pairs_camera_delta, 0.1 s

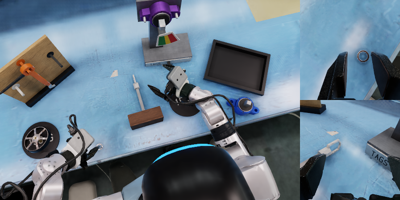R 27 -80 712, -79 -45 42, 56 -80 20, 82. L -179 140 659, 38 -18 91, 75 64 -19, 29. Camera 720, 0 -28 -96

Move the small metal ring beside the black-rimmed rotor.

L: position x=-5 y=+9 z=-5 rotation rx=-2.0 ry=-1.6 rz=+1.4 grip=-1
